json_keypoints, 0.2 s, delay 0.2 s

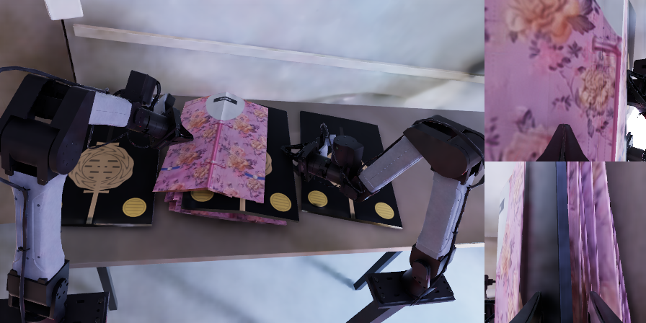R 390 -158 64, 72 62 -32, -11 -35 -93, 31. L 405 125 105, 22 -80 -56, -7 -59 81, 0. Camera -256 190 755, 65 -22 -73, -14 -97 17
{"right": {"points": [304.0, -232.7, 102.2, 393.1, -149.5, 88.3, 387.4, -167.3, 40.4]}, "left": {"points": [377.8, 220.5, 172.2, 403.9, 119.0, 112.9, 405.3, 130.8, 96.8]}}

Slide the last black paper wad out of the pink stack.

{"right": {"points": [303.9, -237.8, 106.9, 391.7, -152.4, 98.2, 388.0, -169.7, 48.9]}, "left": {"points": [378.0, 220.5, 171.9, 404.2, 119.0, 112.6, 405.5, 130.7, 96.5]}}
